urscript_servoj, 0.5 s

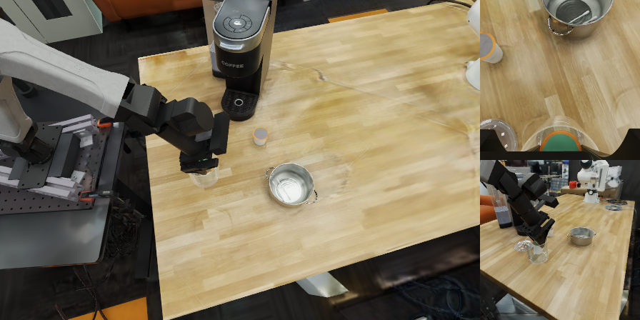R joints -8 119 83 -25 0 0, 460 -66 79, 49 -6 -87, -14 -99 -1, 48. Camera 542 -358 664, 3 45 -89, 100 -7 -1
servoj([-0.1442, 2.0783, 1.4550, -0.4282, -0.0052, -0.0029])
rq_move(90)

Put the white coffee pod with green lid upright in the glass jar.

servoj([-0.1427, 2.0729, 1.4475, -0.4210, 0.0005, -0.0043])
rq_move(39)
